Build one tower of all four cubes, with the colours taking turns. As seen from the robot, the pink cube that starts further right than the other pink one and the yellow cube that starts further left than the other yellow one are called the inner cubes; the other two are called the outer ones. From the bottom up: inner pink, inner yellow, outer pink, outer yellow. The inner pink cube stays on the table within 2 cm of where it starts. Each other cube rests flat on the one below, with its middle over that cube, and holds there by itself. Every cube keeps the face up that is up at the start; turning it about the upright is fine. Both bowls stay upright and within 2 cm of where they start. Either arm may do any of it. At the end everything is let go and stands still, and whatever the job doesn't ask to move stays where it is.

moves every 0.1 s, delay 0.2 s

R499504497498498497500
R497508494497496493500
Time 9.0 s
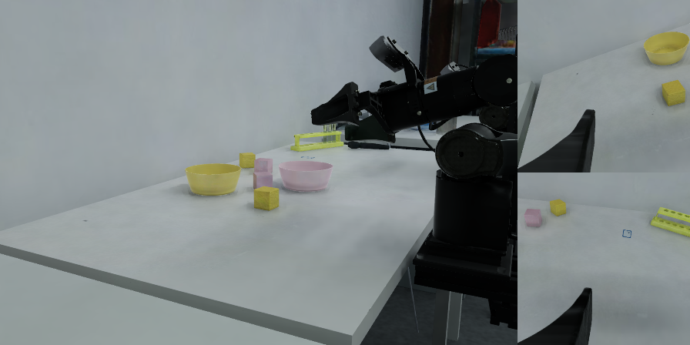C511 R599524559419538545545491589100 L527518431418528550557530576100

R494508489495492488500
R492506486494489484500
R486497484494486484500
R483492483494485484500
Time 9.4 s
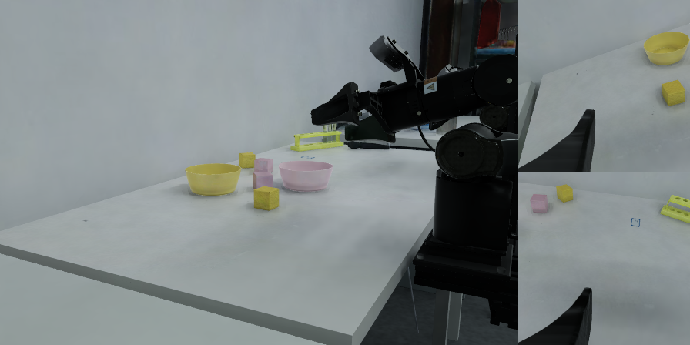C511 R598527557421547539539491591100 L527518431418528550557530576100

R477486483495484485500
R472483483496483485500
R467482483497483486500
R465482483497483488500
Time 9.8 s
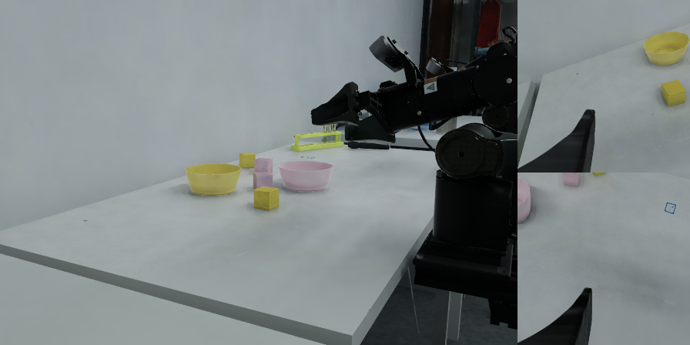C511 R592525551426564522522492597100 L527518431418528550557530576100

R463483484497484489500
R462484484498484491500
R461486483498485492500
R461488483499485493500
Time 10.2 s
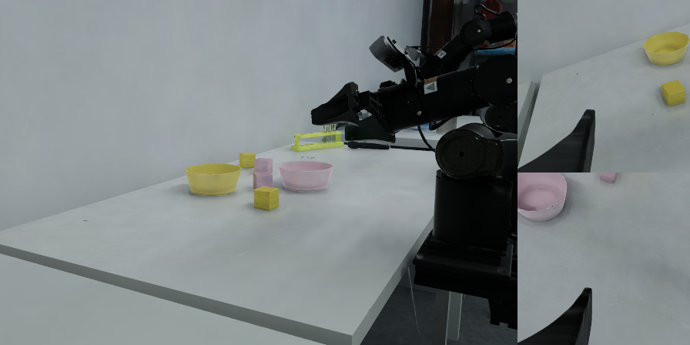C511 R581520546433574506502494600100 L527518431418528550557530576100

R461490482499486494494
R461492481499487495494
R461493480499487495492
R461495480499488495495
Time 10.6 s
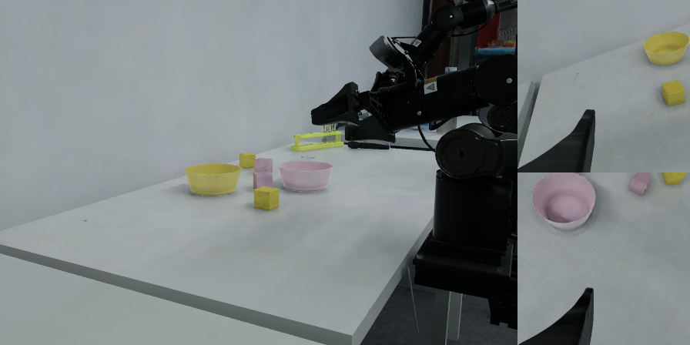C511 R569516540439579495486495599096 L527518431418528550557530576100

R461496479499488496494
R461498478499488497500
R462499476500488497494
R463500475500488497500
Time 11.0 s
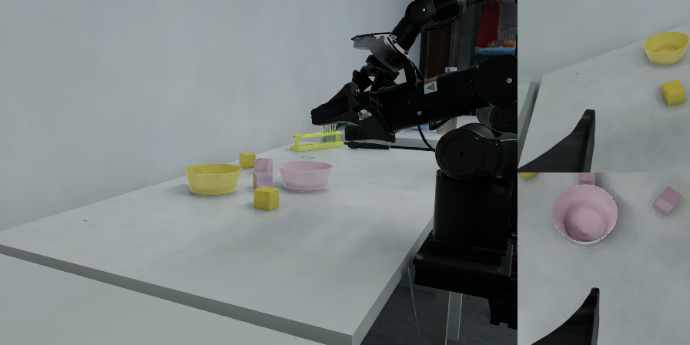C511 R556515534445582486473498596088 L527518431418528550557530576100

R464502475499488497494
R465503475499489498500
R465505473499489498494
R466505471499489499500
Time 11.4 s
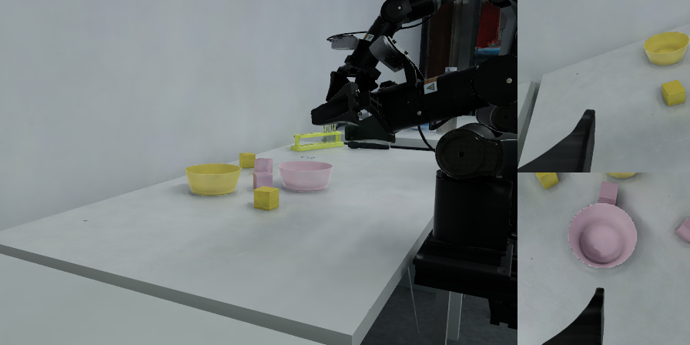C511 R544516526450584479460499592081 L527518431418528550557530576100

R467507470499489499494
R469507470499489499500
R470509469499489499495
R471509469500489499500
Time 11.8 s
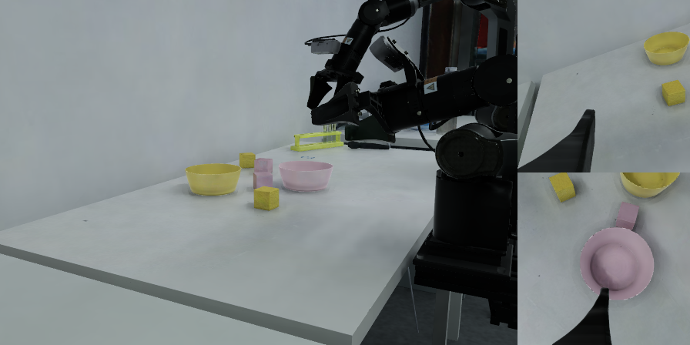C511 R533519517454585473450500587074 L527518431418528550557530576100

R472511468499489500500
R473512467499489500500
R475512466499489500500
R476513465499489500500
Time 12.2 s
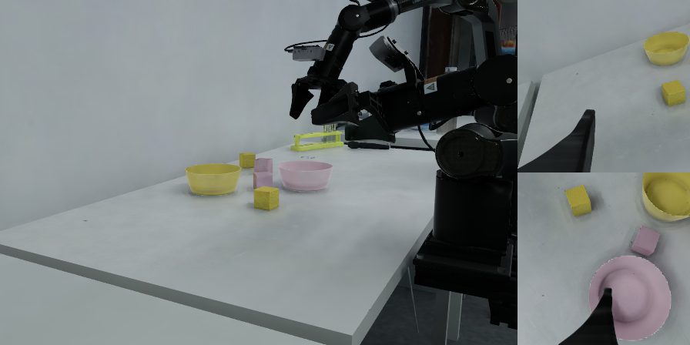C511 R523523507458585468440501580070 L527518431418528550557530576100

R478514465499489500500
R480514464499489500500
R482515464499490500500
R483516463499490501500
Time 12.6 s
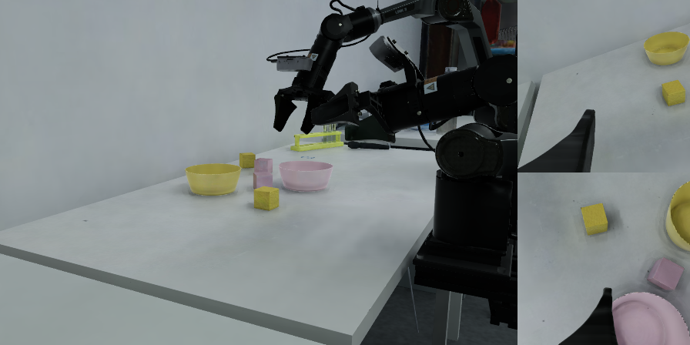C511 R515528496463585463431502573070 L527518431418528550557530576100

R489510475499493501500
R491510477499493501500
R492508478499493501500
R491508478499493501500
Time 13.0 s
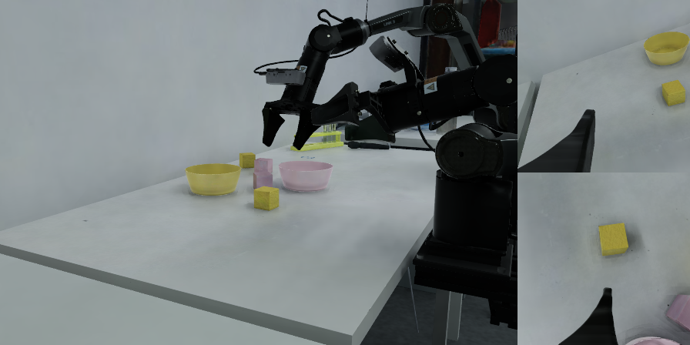C511 R511534486466585459425502566070 L527518431418528550557530576100

R494506484499495500500
R496505485499496500500
R497503487499496500500
R497503488499496501500
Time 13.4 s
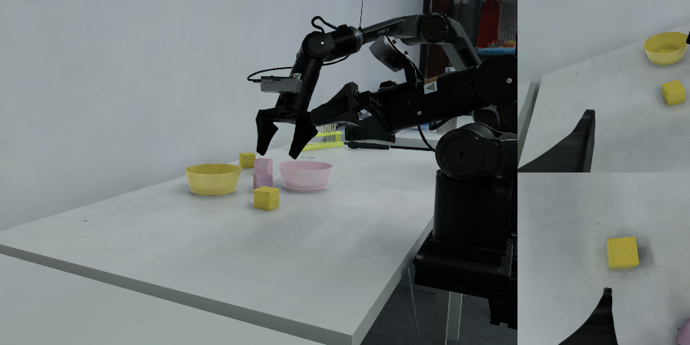C511 R508538480468584457421502562070 L527518431418528550557530576100

R497503489499496501500
R497502490499497501500
R497502490499497501500
R497502490499497500500
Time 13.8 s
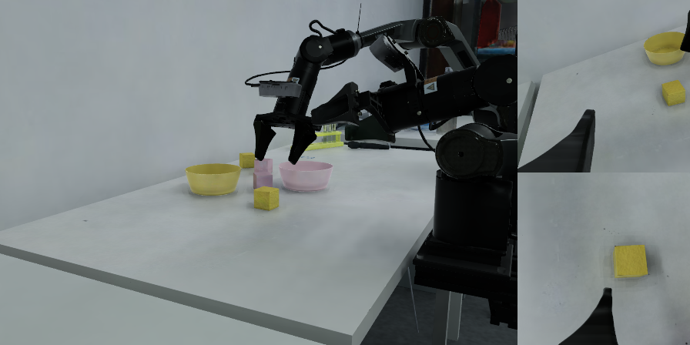C511 R507540477469584456419502559070 L527518431418528550557530576100

R497501490499497500500
R499500493
R500499496
R500498497
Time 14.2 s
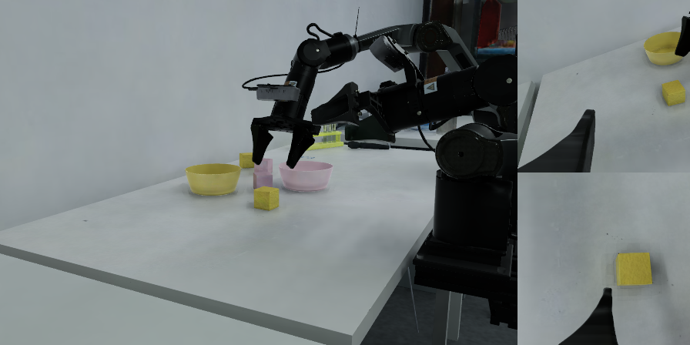C511 R506541474470584455418502557070 L527518431418528550557530576100

R500498498
R499497498
R500498498
hold
hold
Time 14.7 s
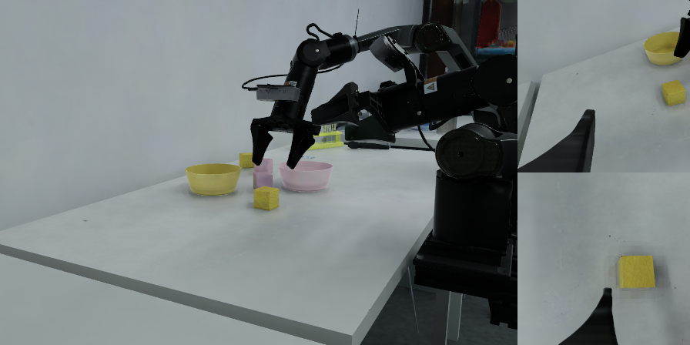C511 R506541474470584454418502557070 L527518431418528550557530576100

hold
R498508495
R495515490
R493524486500499501500
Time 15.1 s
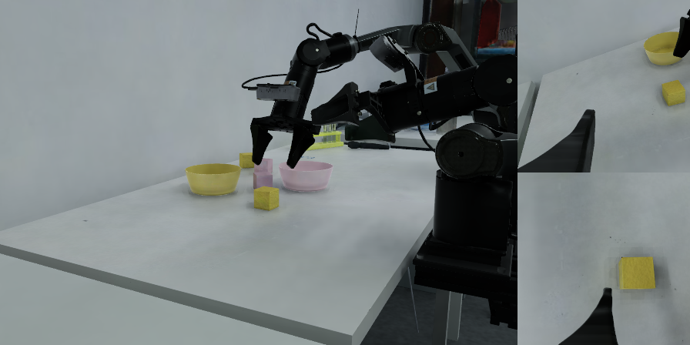C511 R506541473471584454417502556070 L527518431418528550557530576100

R493526485
R492520489
R492516492
R492512494
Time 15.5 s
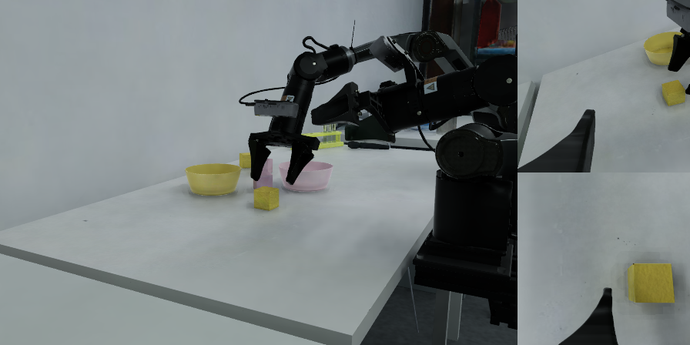C511 R506549469473584454416503555070 L527518431418528550557530576100

R492511496
R493509497
R494506498
R495505498
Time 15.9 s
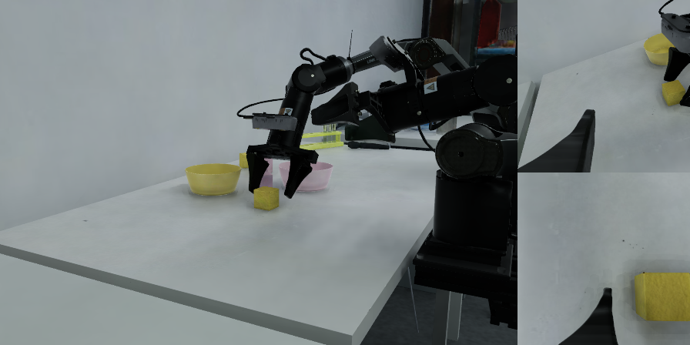C511 R505554467473584453416503555070 L527518431418528550557530576100

R494505498
R494506497
R495507497
R496504498
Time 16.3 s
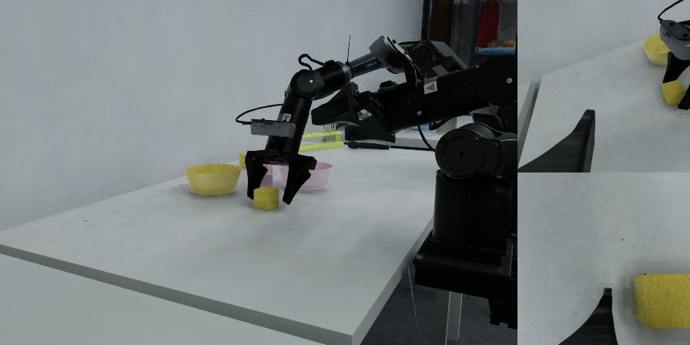C511 R504556467472584454417503555070 L527518431418528550557530576100

R496501499
R496499500
R496498500
R496499500
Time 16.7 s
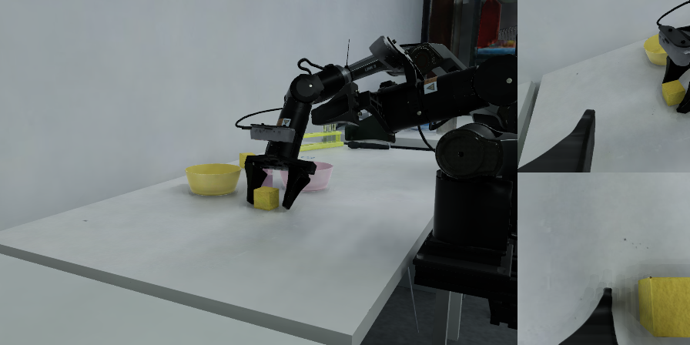C511 R504558466472584453416503555070 L527518431418528550557530576100

R498499500
hold
hold
hold
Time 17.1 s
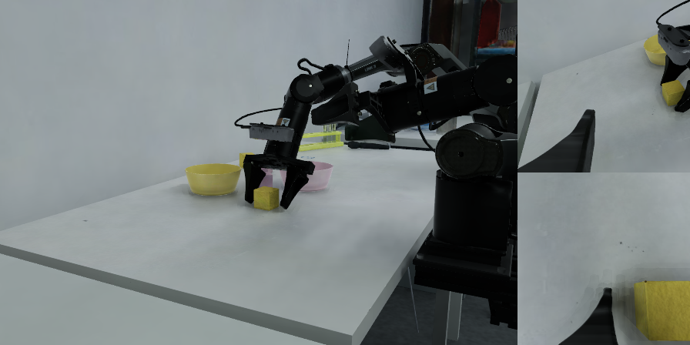C511 R503558466471583453417502555070 L527518431418528550557530576100

R500500500500500500460
R500500500500500500460
R500500500500500500460
R500500500500500499464
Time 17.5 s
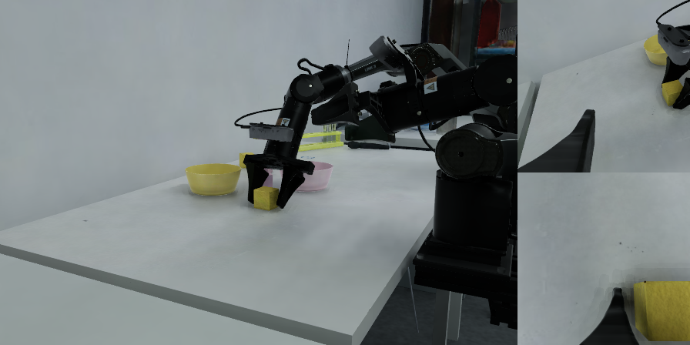C511 R503558466471583453417502555046 L527518431418528550557530576100

R500500500500500500467
R501500500500500499467
R501501501500500499467
R502495502
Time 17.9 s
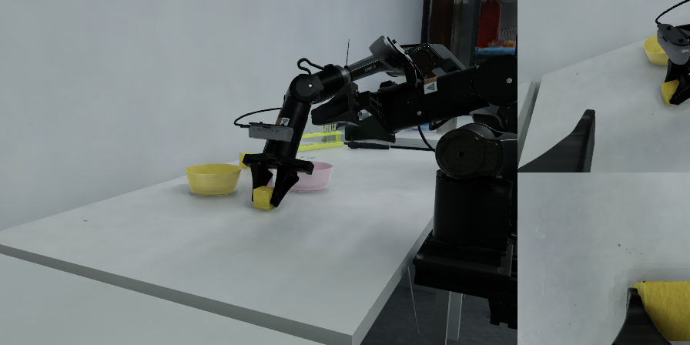C511 R503558466470583453417501555033 L527518431418528550557530576100

R502489504
R503480511500502499490
R503470519500506500490
R502468530500511500490
R502473539500514500490
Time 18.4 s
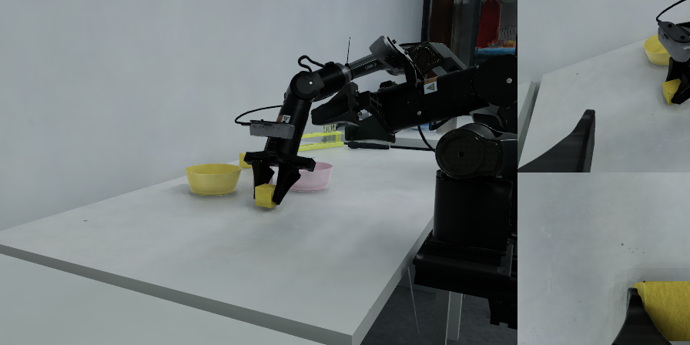C511 R504555466471583453417502556033 L527518431418528550557530576100

R501480544501518501490
R500484546501520501490
R500485546501521501490
R501486547501522502490
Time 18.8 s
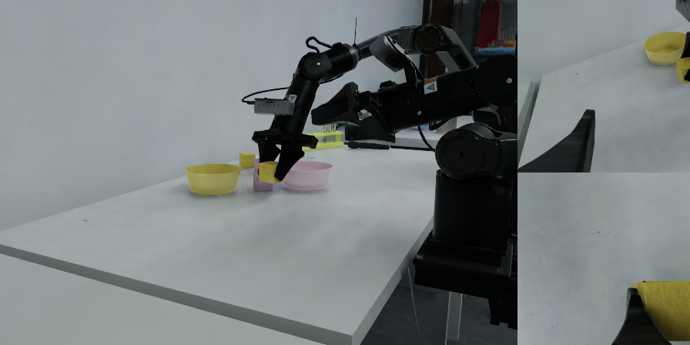C511 R505547477465584458426504567033 L527518431418528550557530576100

R501487547501523502490
R501488546501524502490
R501489545501524501490
R502490545501524501490
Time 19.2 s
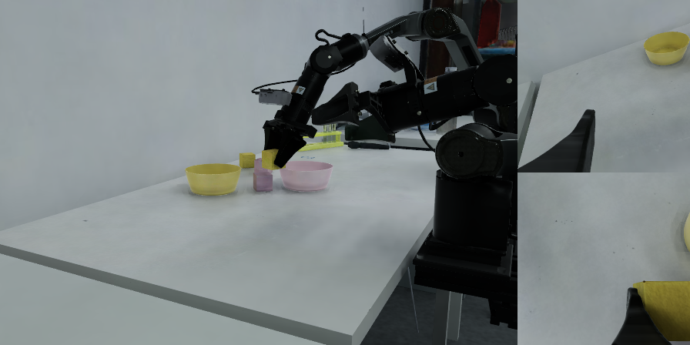C511 R506543490456584468444503583033 L527518431418528550557530576100

R502491545500524502490
R502493545500524502490
R502494545501524502490
R503495546501524502490
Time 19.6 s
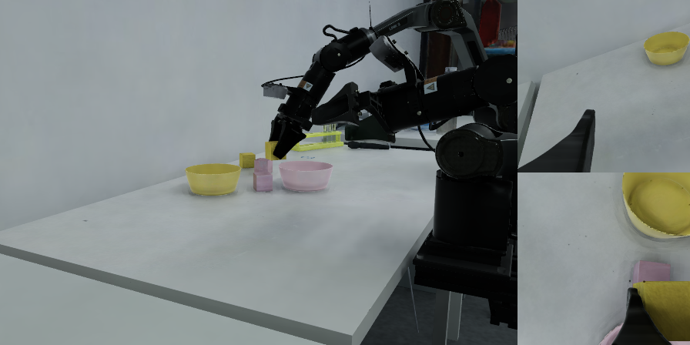C511 R508541503450584481468502595033 L527518431418528550557530576100

R503495547501524502490
R504496547501523502490
R504497547501522501490
R505498548501521501490
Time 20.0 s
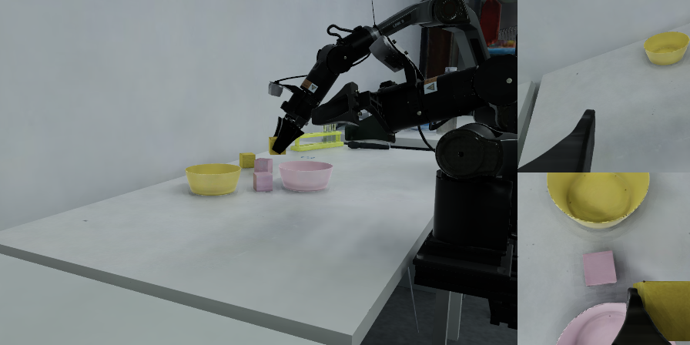C511 R509540516446584496494501600033 L527518431418528550557530576100

R506500545501519501490
R507502541501516500490
R506502534501513500490
R505501524501508500490
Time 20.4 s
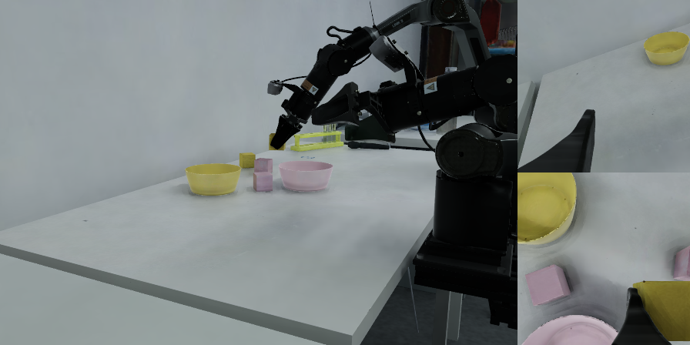C511 R509540529446583508516501599033 L527518431418528550557530576100

R505501520501506499490
R505502518501505499490
R505502518502504499490
R505502517502504499490
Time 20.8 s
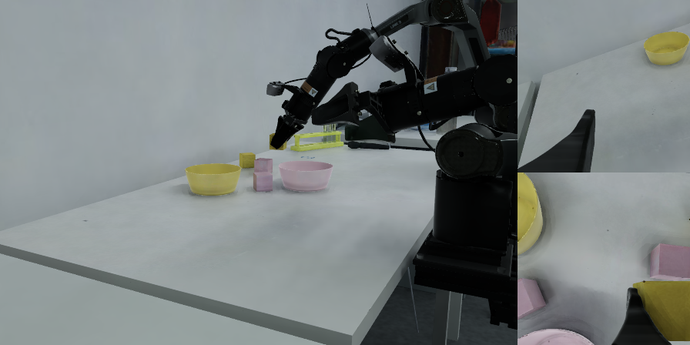C511 R510541536446583513525501597033 L527518431418528550557530576100

R505503516502503499490
R505503516501503499490
R505503516501503499490
R504503514501503500490
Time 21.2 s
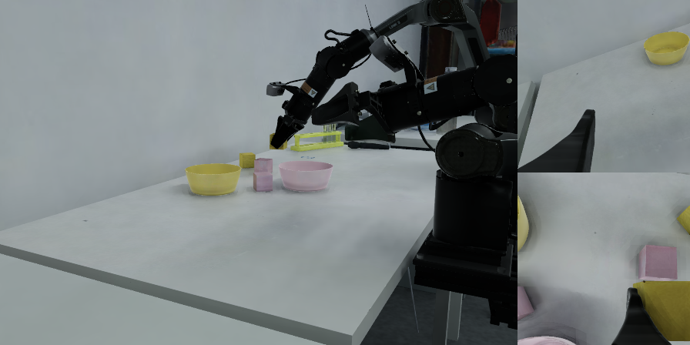C511 R510542539447583515529501596033 L527518431418528550557530576100

R504502510
R503501507
R502500506
R501499505
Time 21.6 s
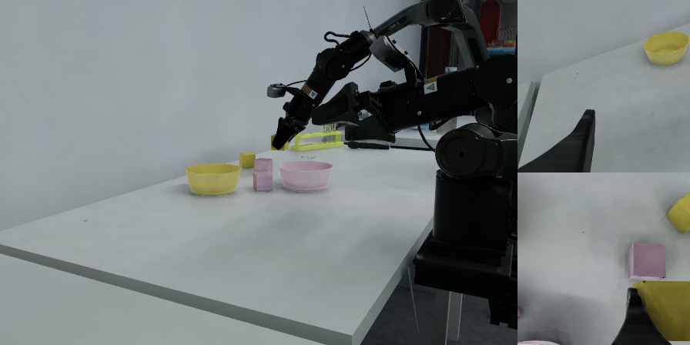C511 R511543542448584517532501595033 L527518431418528550557530576100

R501499505
R501499504
R500498502
R500498501
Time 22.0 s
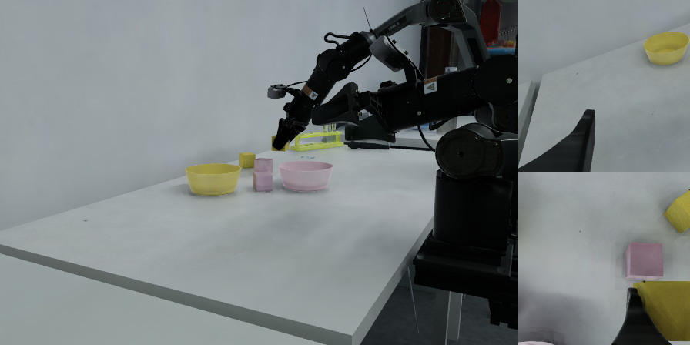C511 R512543543448584517532500595033 L527518431418528550557530576100

hold
hold
hold
hold
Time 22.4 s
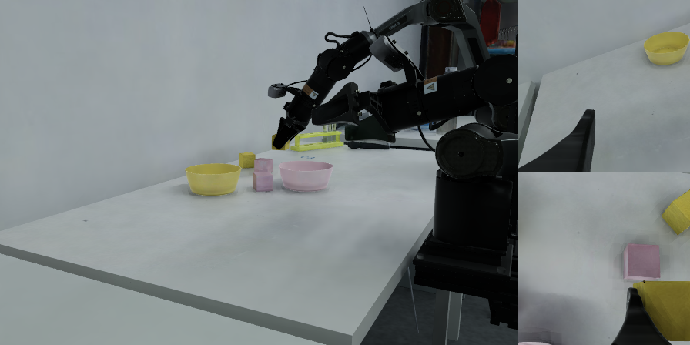C511 R512542543448583517532500595033 L527518431418528550557530576100

hold
R493501503500501499490
R485502505
R478503508501503500490
R478507508500503499490
R483508507500503498490
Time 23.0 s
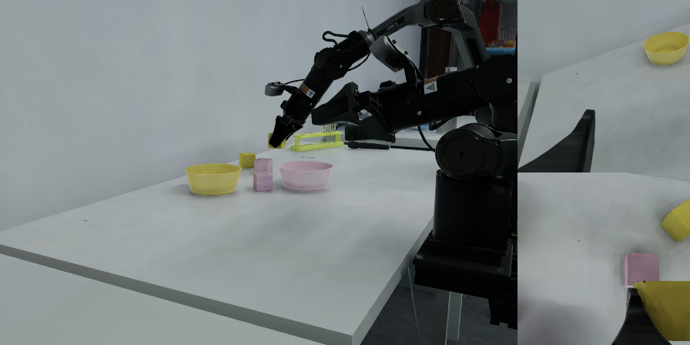C511 R509541544447583518532500595033 L527518431418528550557530576100

R487510506500502498490
R490511504500502498490
R491512503500502498490
R494509502
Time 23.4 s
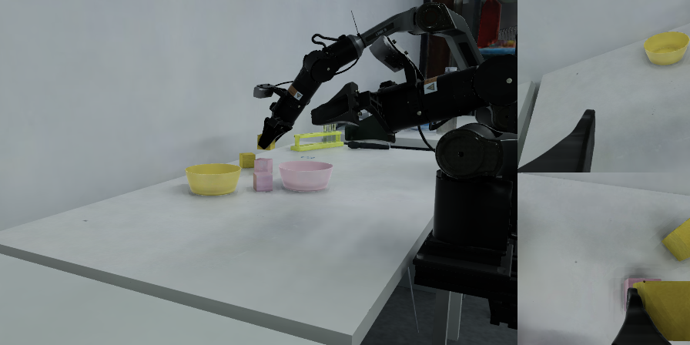C511 R503543546447582520535500594033 L527518431418528550557530576100

R497509502
R499510501
R500511501
R499512501
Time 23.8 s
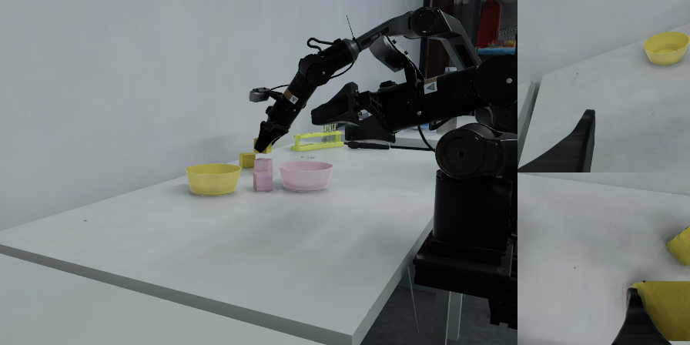C511 R501545547448583520535500594033 L527518431418528550557530576100

R499512500
R499510500
R500509500
R501507500
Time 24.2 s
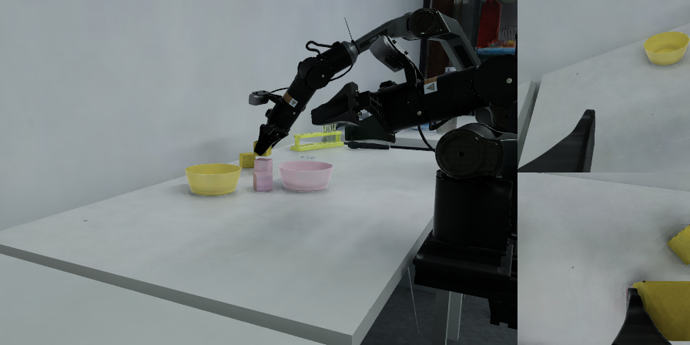C511 R501547547448583520536500593033 L527518431418528550557530576100

R501507500
R501507500
R501507500
R501506500
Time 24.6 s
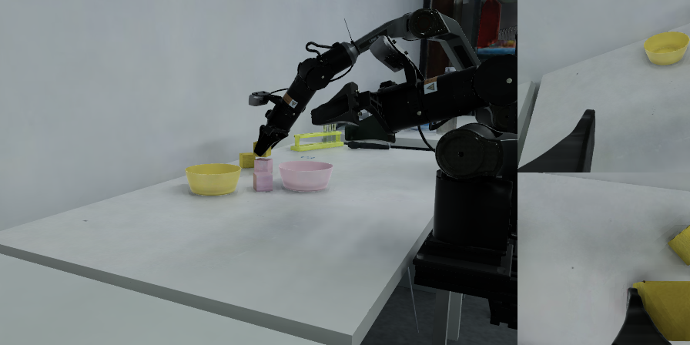C511 R501547547448583520536500593033 L527518431418528550557530576100

R500504500
hold
hold
hold
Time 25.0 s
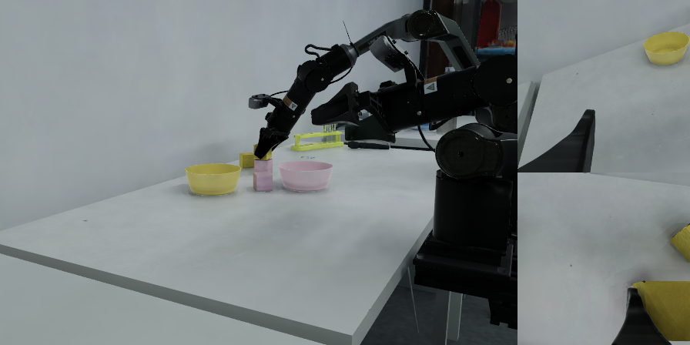C511 R501549547449583520536499593033 L527518431418528550557530576100

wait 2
R499499500500500500527
R500499500500500500527
R500499500500500500522
hold
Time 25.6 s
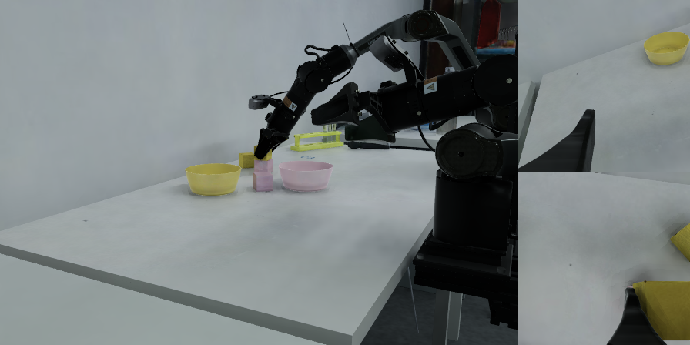C511 R501549547449583520536499593046 L527518431418528550557530576100

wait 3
R502491499
R504483498
R508471496
R510460493
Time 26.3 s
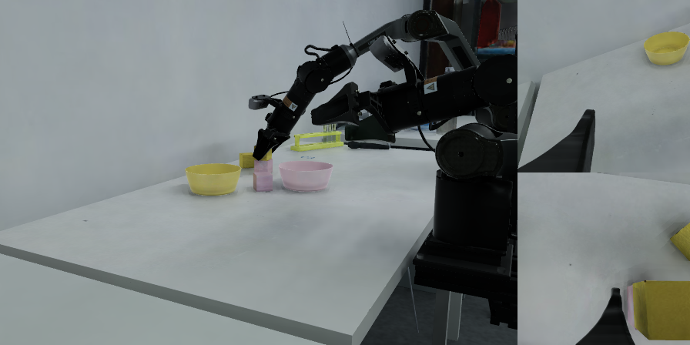C511 R501549547449584521536499593058 L527518431418528550557530576100

R510457486499499500500
R510459479499497499500
R507467469499492498505
R505474462499489497505
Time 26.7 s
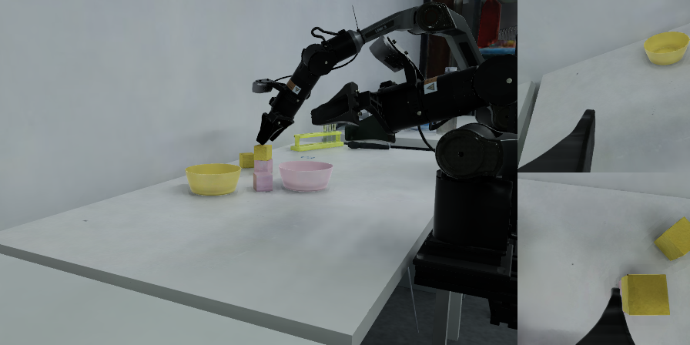C511 R504538546449584521537499593058 L527518431418528550557530576100

R502483457498485496505
R501489454498483495500
R501495454498482494505
R501502454499481494500
